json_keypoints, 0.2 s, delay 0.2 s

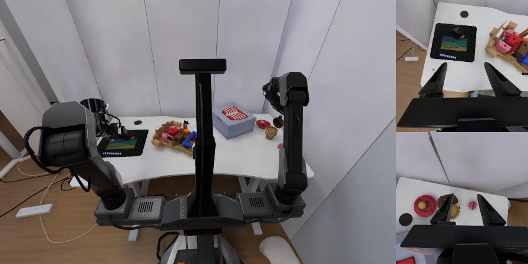R 413 -501 181, 6 -71 -70, -98 -17 9, 53. L 235 381 224, 75 11 -66, 15 -99 1, 81. Camera -367 25 673, 79 -2 -61, -3 -100 0
{"right": {"points": [405.5, -415.7, 264.8, 448.4, -495.0, 177.6, 376.6, -507.5, 184.3]}, "left": {"points": [145.2, 367.9, 302.4, 242.5, 331.2, 224.1, 227.1, 431.2, 223.5]}}

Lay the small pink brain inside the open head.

{"right": {"points": [367.4, -405.8, 204.2, 402.7, -494.1, 122.2, 329.1, -494.0, 123.5]}, "left": {"points": [145.2, 367.9, 302.4, 242.6, 330.5, 224.1, 227.1, 431.7, 223.4]}}
